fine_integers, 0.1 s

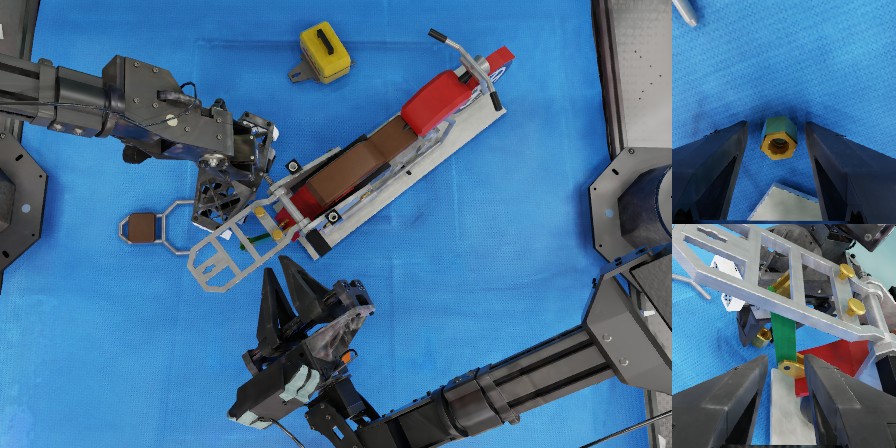R -88 52 120, 85 48 -22, 53 -70 49, 20. L 30 107 16, 1 0 -100, 92 -38 1, 31. Camera -141 5 675, 19 -3 -98, 1 -100 4
-8757,5181,12010,21258,12250,19555,1964,3035,10703,1627,26078,17451,90,3061

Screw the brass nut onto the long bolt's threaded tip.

-8771,5203,12039,21258,12250,19555,1960,3044,10449,1665,26020,17409,71,3186
